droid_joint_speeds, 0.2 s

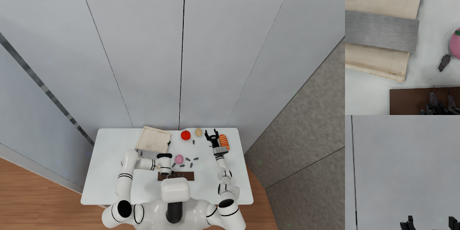R joints 34 116 -58 -8 150 59 -154, 575 -267 182, 98 20 3, 20 -98 -9, 62. L joints -74 -102 160 83 -62 -62 -96, 297 49 56, 17 -1 -99, 1 -100 1, 13. Camera -83 1 1403, 55 1 -84, 0 -100 -1

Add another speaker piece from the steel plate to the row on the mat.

[0.00, 0.00, 0.00, 0.00, 0.00, 0.00, 0.00, 0.00, 0.16, -0.36, -0.14, -0.20, 0.34, -0.22, -0.07, 1.00]
